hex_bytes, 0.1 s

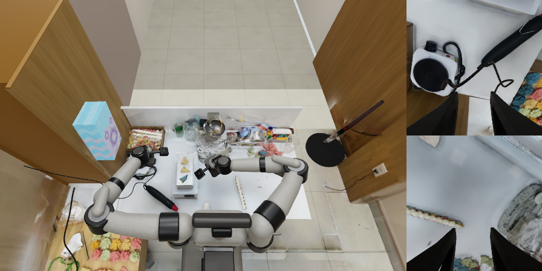R 45 1115 425, -1 100 1, -52 -1 85, 35. L -291 1061 455, 0 100 0, 25 0 -97, 33. Camera 1346, -1 86 50, 100 1 0

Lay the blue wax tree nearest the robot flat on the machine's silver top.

7EE7EF7FE8008008009D6800800800800800800A07
